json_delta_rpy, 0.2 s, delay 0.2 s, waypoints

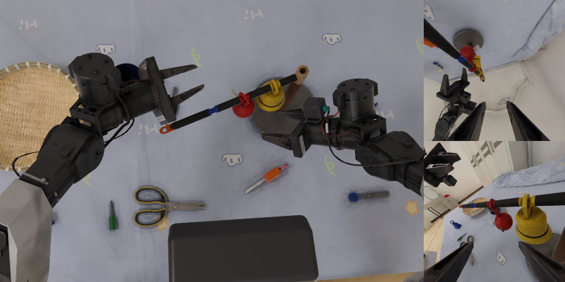R 381 -114 208, 32 76 -56, 69 -60 -41, 71. L 443 43 337, 39 -88 -27, 88 27 38, 32. Camera 168 32 1002, 23 -2 -97, -8 -100 0

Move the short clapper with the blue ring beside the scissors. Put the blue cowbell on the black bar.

{"right": {"position": {"x": -13.9, "y": -49.1, "z": -20.0}, "rotation": {"roll": -4.4, "pitch": 0.1, "yaw": 3.5}, "grip": 0.77}, "left": {"position": {"x": -3.0, "y": 25.3, "z": -25.0}, "rotation": {"roll": 7.4, "pitch": -5.2, "yaw": 1.1}, "grip": 0.34}}
